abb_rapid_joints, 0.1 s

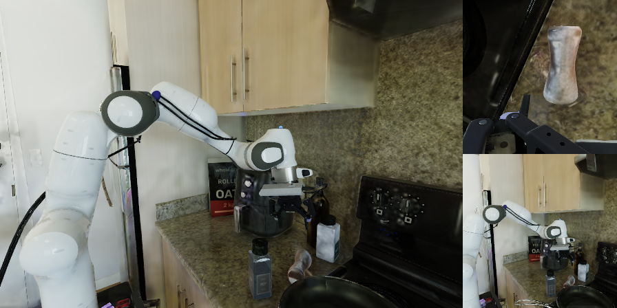R joints -11 16 -7 -105 -7 127 -36, 617 -226 171, 6 -16 -98, -34 93 -17, 89. Camera 25 -647 530, 61 78 -14, 79 -62 -2
MoveAbsJ [-10.8,16.3,-7.4,-104.6,-7.3,127.3,-35.6], vmax, fine, tool0;
g_MoveTo 88.8;

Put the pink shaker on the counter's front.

MoveAbsJ [-10.9,16.4,-7.4,-104.9,-7.2,127.8,-35.6], vmax, fine, tool0;
g_MoveTo 87.6;
